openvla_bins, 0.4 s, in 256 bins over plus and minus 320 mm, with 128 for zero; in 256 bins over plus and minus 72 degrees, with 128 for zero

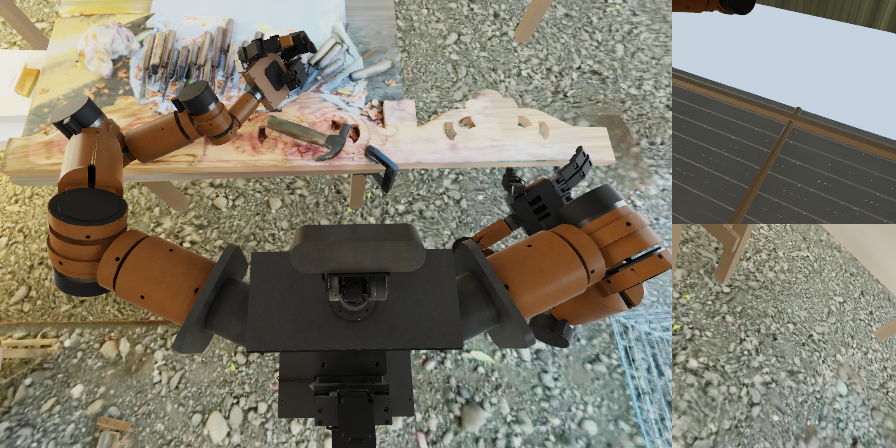R 581 -152 1105, 1 -56 83, -100 -1 1, 150, tips -94 -46 167, -184 -207 116, -160 -231 111, -37 -91 43, -19 -109 35. L -97 -473 961, 67 -13 -73, 68 -27 68, 46, tips -96 75 148, -101 122 151, -76 139 150, -37 90 43, -18 109 36. Camera 1037, -1 -32 -95

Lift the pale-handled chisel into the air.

128 128 128 128 128 128 255 128 128 128 128 128 128 128 128 128 128 128 128 128 128 128 137 139 152 170 55 153 77 128 128 128 128 128 128 128 128 128 128 128 128 128 128 128
